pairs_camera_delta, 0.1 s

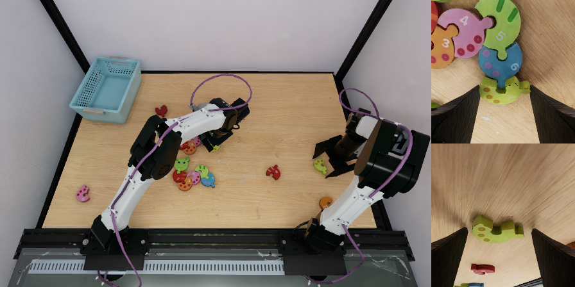R 399 82 919, -1 50 86, 34 81 -47, 81. L -8 -4 956, -30 15 94, 75 -57 33, 62. Camera 849, 0 -50 -86

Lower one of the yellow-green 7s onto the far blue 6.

R: position x=+0 y=+0 z=+0 grip=+1 | L: position x=+1 y=+1 z=+3 grip=-2
